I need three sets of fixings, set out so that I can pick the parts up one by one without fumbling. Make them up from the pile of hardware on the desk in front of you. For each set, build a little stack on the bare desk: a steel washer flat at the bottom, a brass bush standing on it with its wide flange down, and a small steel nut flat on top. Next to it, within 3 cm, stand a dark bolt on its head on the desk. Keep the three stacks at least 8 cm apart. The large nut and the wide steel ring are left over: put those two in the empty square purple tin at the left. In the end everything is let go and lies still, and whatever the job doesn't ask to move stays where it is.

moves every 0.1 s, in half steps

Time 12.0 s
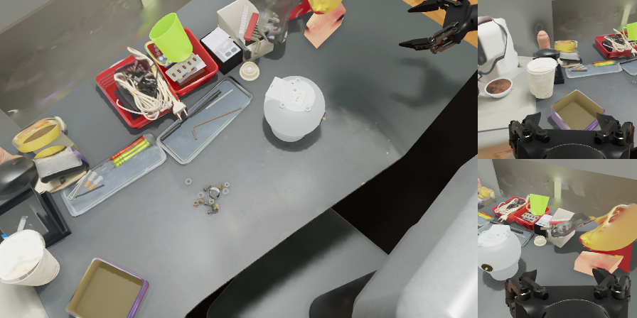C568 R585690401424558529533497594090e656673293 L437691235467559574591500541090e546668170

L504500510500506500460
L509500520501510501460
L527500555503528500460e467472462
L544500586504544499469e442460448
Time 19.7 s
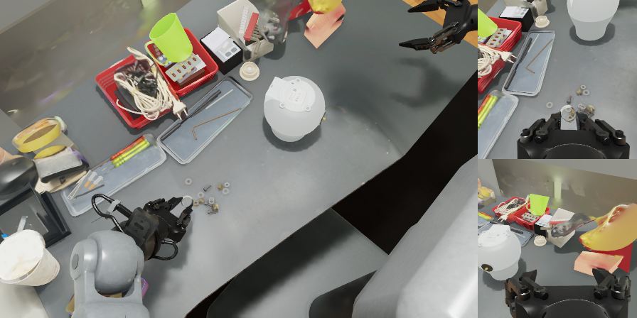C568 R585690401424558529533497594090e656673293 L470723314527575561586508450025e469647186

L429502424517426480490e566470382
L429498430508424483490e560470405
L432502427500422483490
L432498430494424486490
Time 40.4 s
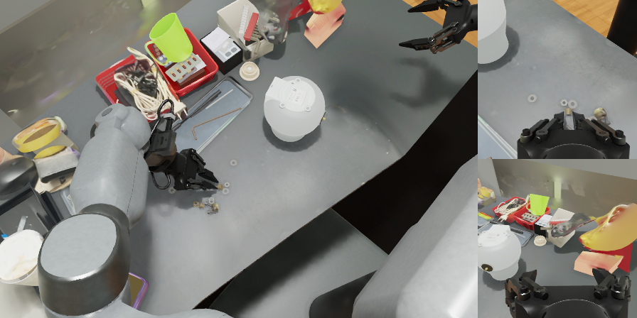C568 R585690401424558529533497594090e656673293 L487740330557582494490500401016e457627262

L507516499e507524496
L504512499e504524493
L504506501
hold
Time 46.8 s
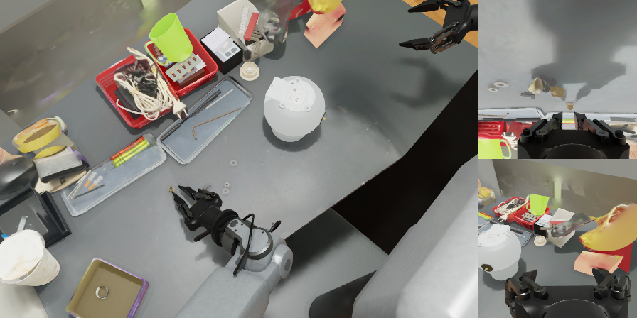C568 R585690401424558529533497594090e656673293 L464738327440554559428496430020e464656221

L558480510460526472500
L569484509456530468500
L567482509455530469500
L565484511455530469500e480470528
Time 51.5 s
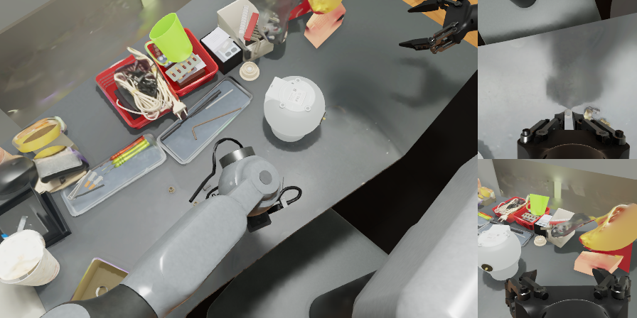C568 R585690401424558529533497594090e656673293 L496737316491598516410499455015e452633238

L562516412500474497500
L546526439500484497500
L527532467500492497500
L507522490
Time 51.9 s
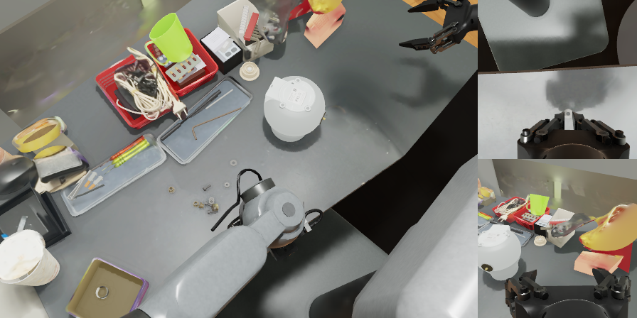C568 R585690401424558529533497594090e656673293 L504742306491598515416500446015e453639233

L501514496
L497504503
hold
hold
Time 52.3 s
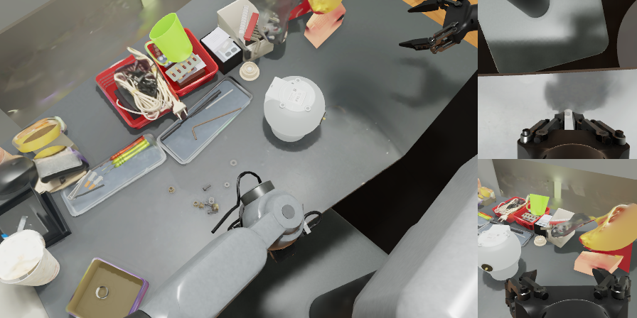C568 R585690401424558529533497594090e656673293 L504743305491599515416500446015e453639233

hold
hold
L500498503500500500514
L500498503500500500509
L500492503500500500506
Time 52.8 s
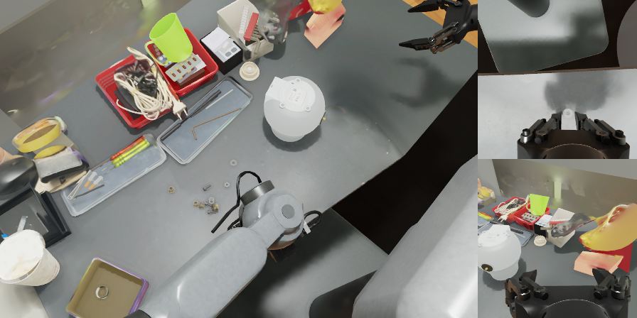C568 R585690401424558529533497594090e656673293 L503743305491599515416500446023e453639233

L501486501
L494470506501496501500
L487460510501494501500
L465468530500482500500
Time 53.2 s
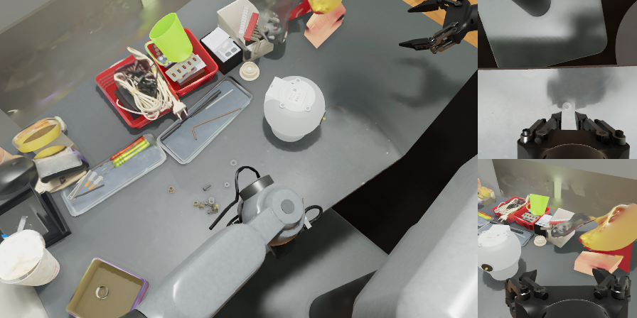C568 R585690401424558529533497594090e656673293 L502738306490599514418500442023e453638233

L444482546500470500500
L424492560501462501500
L420498561501460501500
L431502550501468501500
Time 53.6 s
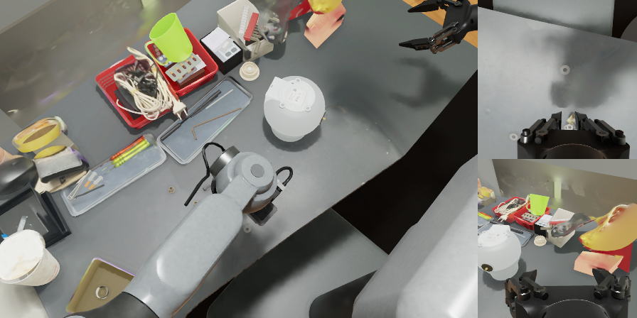C568 R585690401424558529533497594090e656673293 L490737315488599511433500425023e453637236

L449502537501476501500
L475502520501486501500
L492500509e496486516
Le496486513
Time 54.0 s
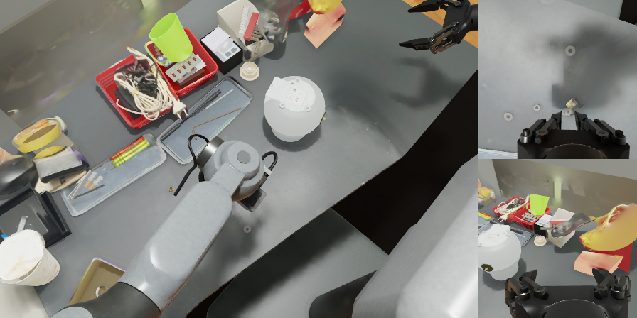C568 R585690401424558529533497594090e656673293 L484737320486598511442501418023e453637238

hold
hold
hold
L500502500500502500493
L499506501500504500493
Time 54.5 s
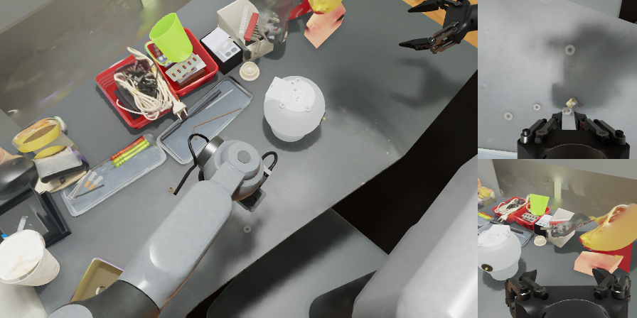C568 R585690401424558529533497594090e656673293 L484737320486598511441501419020e453636239

L499512501499504501495
L496516501
L500518500
L499518499e499494507
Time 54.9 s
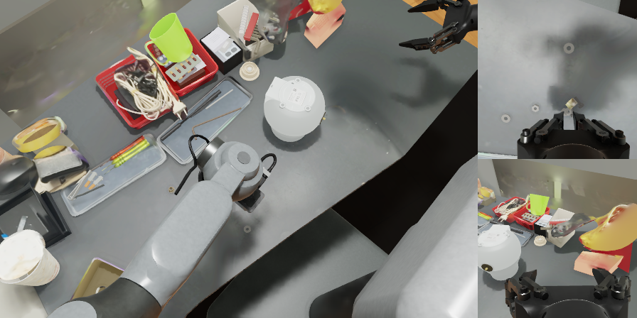C568 R585690401424558529533497594090e656673293 L483740321486598511440500420017e453637240

L500512500e497492509
L497506500
hold
hold
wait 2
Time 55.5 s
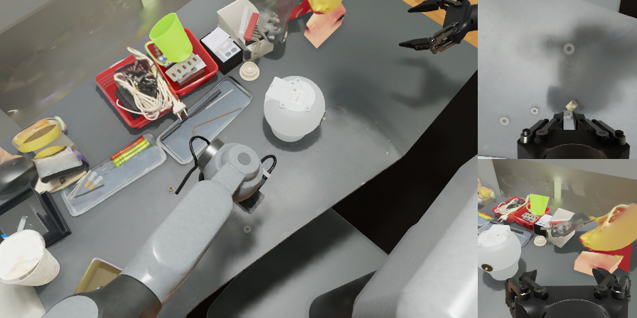C568 R585690401424558529533497594090e656673293 L483741321485598511440500420017e453636241

L500500500500502500489
L500500500500502500489
L497500500500500500493
L499500501500500500495
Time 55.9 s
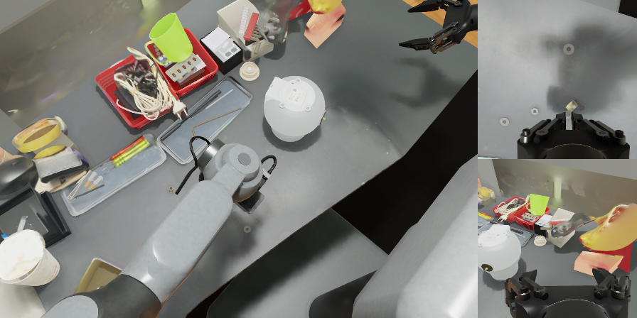C568 R585690401424558529533497594090e656673293 L483742321486598511440500420011e453636241

L500500500500500500495
L500500500500500500495
L500492500
L500484500
L490468504499498496490
L479458507497496494490
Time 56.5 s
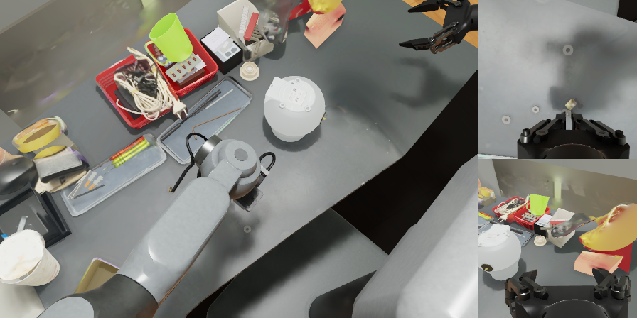C568 R585690401424558529533497594090e656673293 L484739320487599509440500420011e452634241

L437466524496488490490
L405482533490482482490
L376498540489478483490
L377508545489478483490
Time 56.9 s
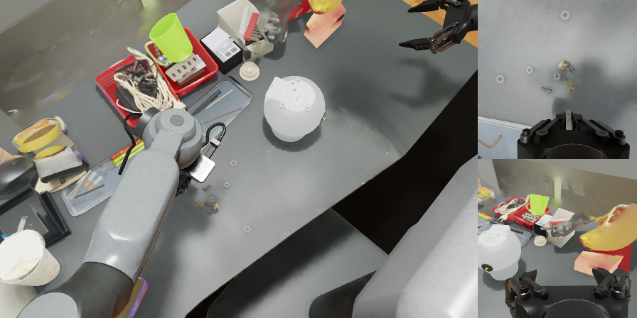C568 R585690401424558529533497594090e656673293 L466735327500600501449501414011e451630243

L421518529491484489490
L448520516496488496490
L484518504
L496512501
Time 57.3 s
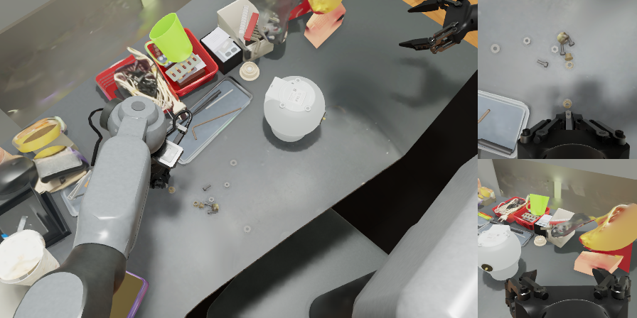C568 R585690401424558529533497594090e656673293 L457738329504600498454500411011e453631248

L501504501
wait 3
L506500500
L508500497
L513502496
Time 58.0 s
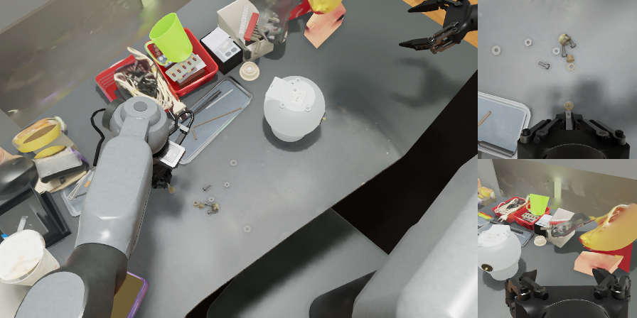C568 R585690401424558529533497594090e656673293 L459739330504600498454500411011e453632248

L511502491
L507506490
L504508493
L501508496
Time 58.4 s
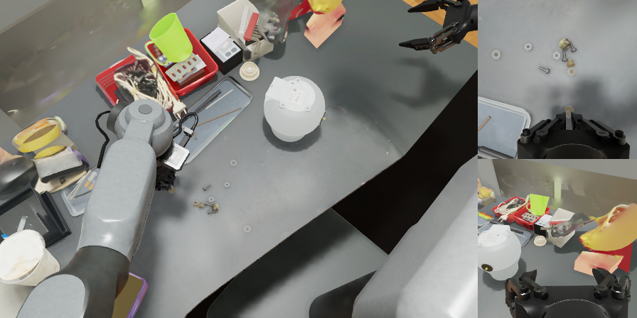C568 R585690401424558529533497594090e656673293 L460740329504600498454500411011e453632247

L500506497
L499504496
L500504497
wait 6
L500500500500500500514
L500500500500500500512
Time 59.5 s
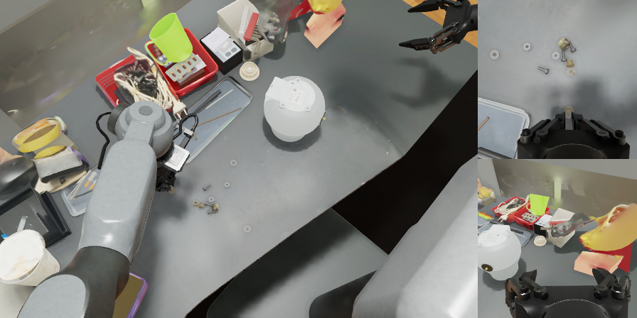C568 R585690401424558529533497594090e656673293 L460740328504600498454500411016e453632247

L500496500500500500510
L499492501
L499486501
L499482501
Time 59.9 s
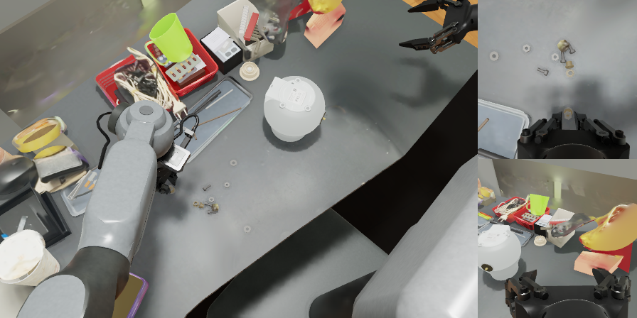C568 R585690401424558529533497594090e656673293 L460740328504600497454500411022e453632247

L503474500
L508468497500500497500
L534480483497500492500
L556496469494500486500
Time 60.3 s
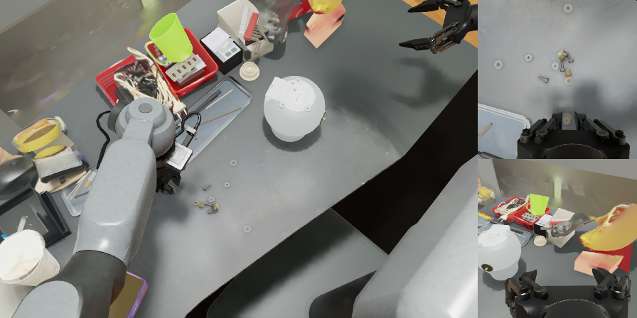C568 R585690401424558529533497594090e656673293 L465736325508600495454500411022e452631245

L562512466493500484500
L551518471496500487500
L525512483497500494500
L510506493e497490503
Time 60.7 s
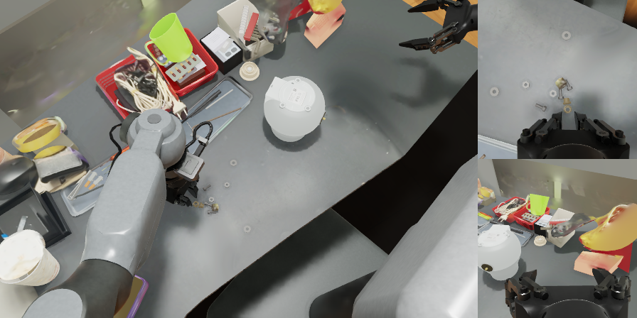C568 R585690401424558529533497594090e656673293 L473739320515599492454500411022e452633243

Le497486506
L497496503
L497496503
L500496503
L500496503
L500496503
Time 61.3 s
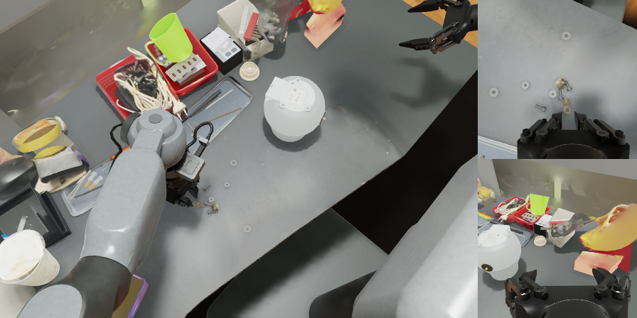C568 R585690401424558529533497594090e656673293 L473739320515599492454500411022e452631244

hold
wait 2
L503506497501500499493
L507510496500500500493
L506516494499500499495
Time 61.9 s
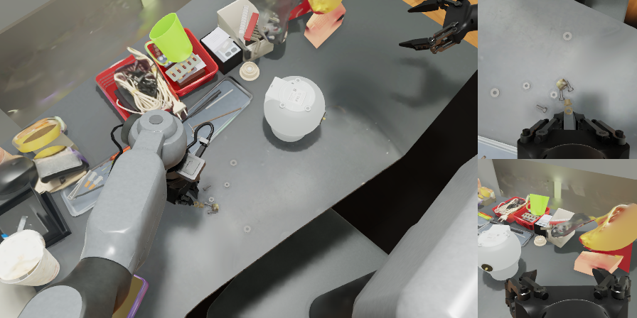C568 R585690401424558529533497594090e656673293 L474740320515599493454500411016e452632244

L506516494
L503514494
L501512496
L501508499
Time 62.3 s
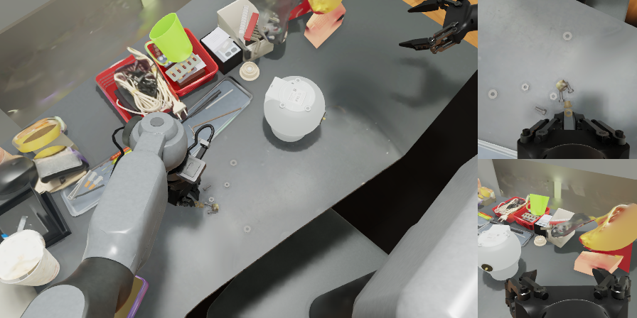C568 R585690401424558529533497594090e656673293 L474742320516598492455500411016e452633244

L503506497
L503504497
L501504496
L500504497
L500504497
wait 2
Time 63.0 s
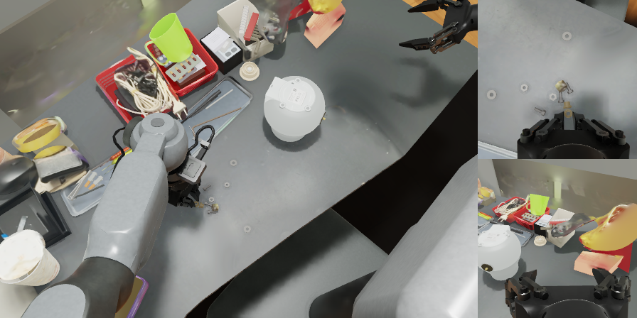C568 R585690401424558529533497594090e656673293 L475742320516598492454500411016e453633244

hold
hold
L500500500500500500490
L500500500500500500490
L500500500500500500495
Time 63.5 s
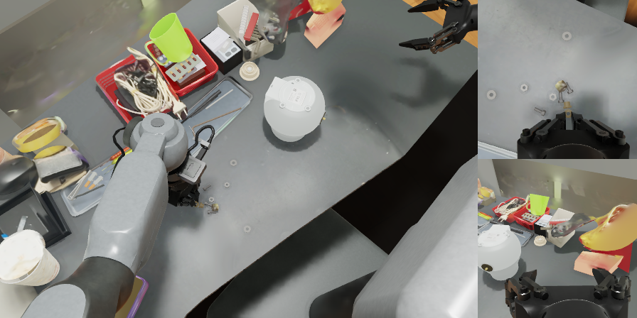C568 R585690401424558529533497594090e656673293 L475742320516598492454500411011e453633244

hold
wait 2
L500492500
L500486500
L500470500
